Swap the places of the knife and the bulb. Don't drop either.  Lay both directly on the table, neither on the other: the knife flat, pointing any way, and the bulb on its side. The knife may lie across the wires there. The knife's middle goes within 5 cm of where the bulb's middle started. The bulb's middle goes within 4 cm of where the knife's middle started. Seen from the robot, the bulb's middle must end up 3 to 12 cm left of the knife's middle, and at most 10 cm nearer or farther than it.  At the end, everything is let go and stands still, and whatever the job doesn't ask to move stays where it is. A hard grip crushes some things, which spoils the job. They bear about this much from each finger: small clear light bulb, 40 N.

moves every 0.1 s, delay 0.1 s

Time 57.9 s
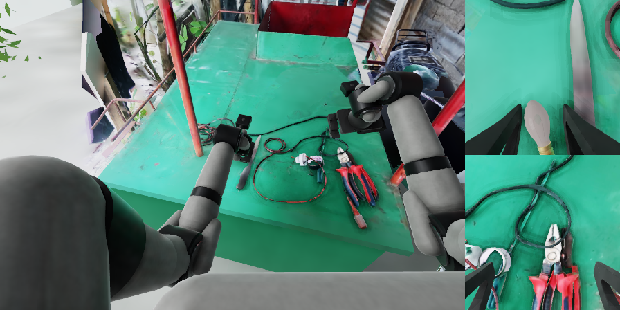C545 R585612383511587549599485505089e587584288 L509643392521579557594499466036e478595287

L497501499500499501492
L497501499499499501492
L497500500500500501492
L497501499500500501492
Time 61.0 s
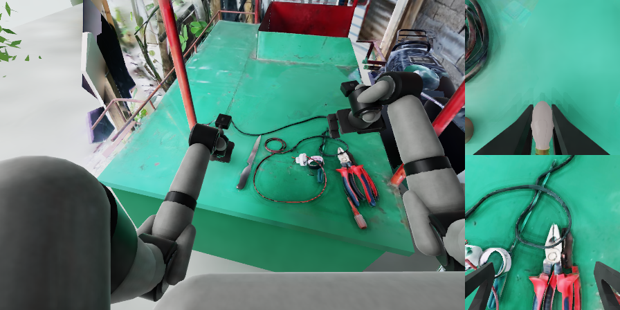C545 R585612383511587549599485505089e587584288 L493642391520580557594501466016e468597284

L502506500
L502505500
L502502499
hold
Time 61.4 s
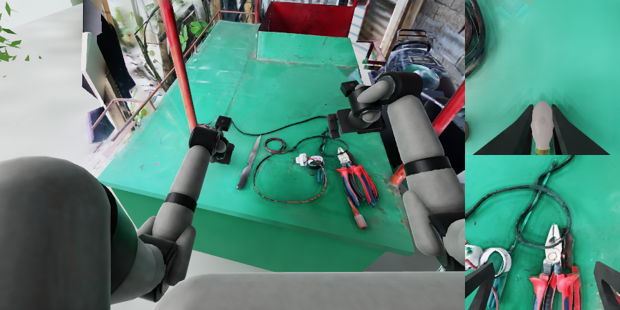C545 R585612383511587549599485505089e587584288 L493644391520579557594501466016e468597283

hold
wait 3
L501500499499500499523
L501500499499500499523
L502499499499500499514
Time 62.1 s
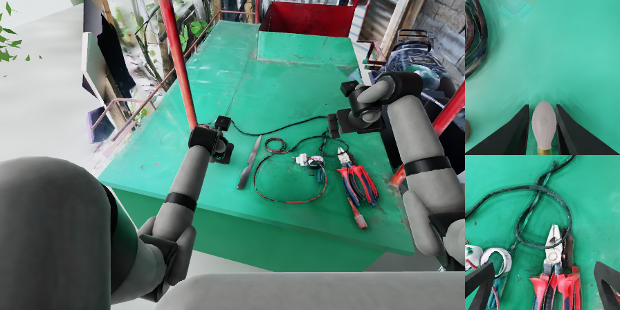C545 R585612383511587549599485505089e587584287 L492644391520579558594500467030e468597283

L503498499
L502493499
L501489498
L502473486500500500507
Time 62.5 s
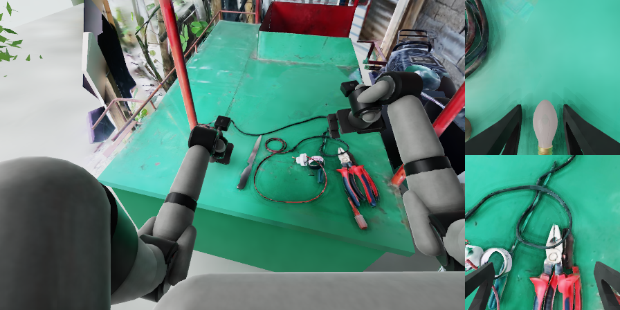C545 R585612383511587549599485505089e587584288 L493643391520580557594500467037e468598283

L503459476501500500507
L500466479501500501510
L497482484500500501507
L497494490
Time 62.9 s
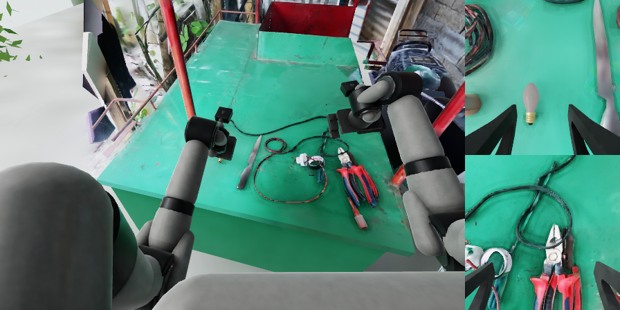C545 R585612383511587549599485505089e587584288 L494631383521579557594499467048e467600279

L498496496
L498496499
L499496500
L499496500
L499496500
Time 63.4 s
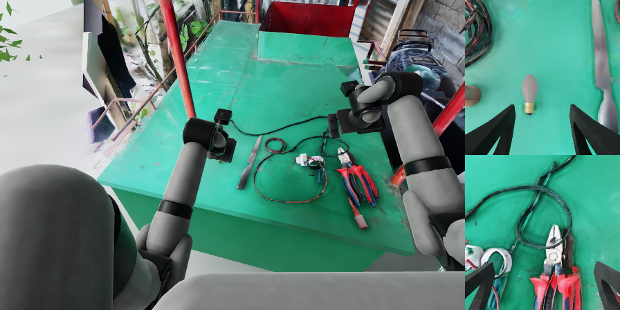C545 R585612383511587549599485505089e587584288 L494631382521579557594498467050e466600278

L499496500
L499497500
L500498500
L500498500
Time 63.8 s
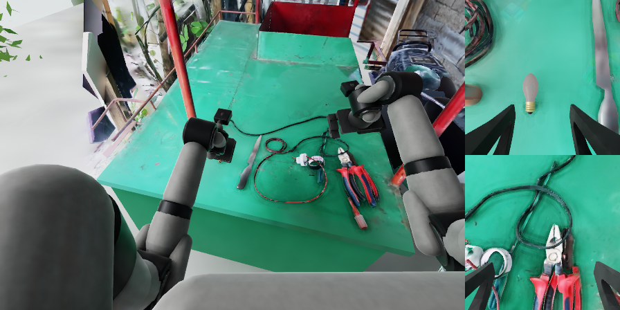C545 R585612383511587549599485505089e587584287 L494630381521579557594499467050e466600278

hold
hold
hold
hold
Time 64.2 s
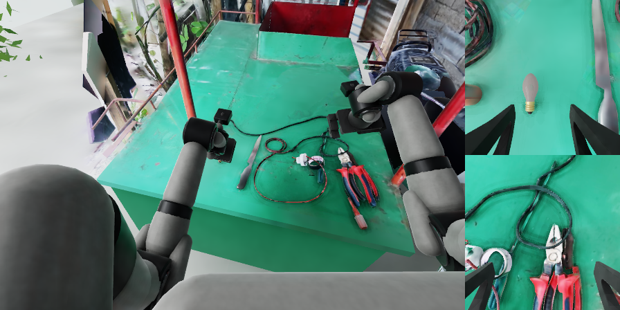C545 R585612383511587549599485505089e587584287 L494630381521579557594499467050e466600278

hold
hold
hold
hold
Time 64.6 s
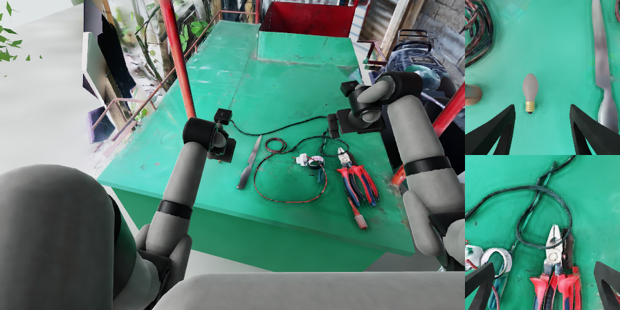C545 R585612383511587549599485505089e587584287 L494630381521579557594499467050e466600278

hold
hold
hold
hold
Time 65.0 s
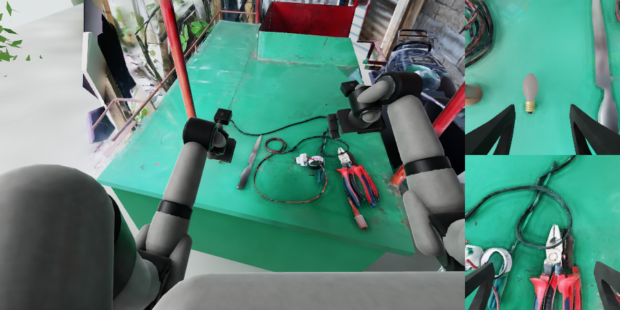C545 R585612383511587549599485505089e587584287 L494630381521579557594499467050e466600278

done
